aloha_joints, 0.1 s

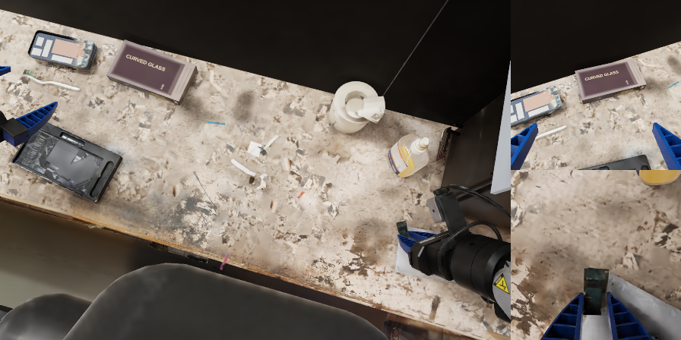R joints -16 -77 45 -105 98 -35 79, 301 -279 41, 24 39 -89, 54 -82 -21, 20. L joints 13 29 49 -117 -101 -79 -46, 334 419 232, 75 -31 -58, -36 -93 2, 102. Camera 141 -21 905, 24 7 -97, 27 -96 0
[0.228, 0.512, 0.849, -2.034, -1.768, -1.382, -0.800, 1.00, -0.273, -1.346, 0.794, -1.837, 1.712, -0.604, 1.380, 0.19]

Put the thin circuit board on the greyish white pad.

[0.228, 0.512, 0.849, -2.034, -1.768, -1.382, -0.800, 1.00, -0.113, -1.521, 0.729, -1.854, 1.581, -0.461, 1.194, 0.00]
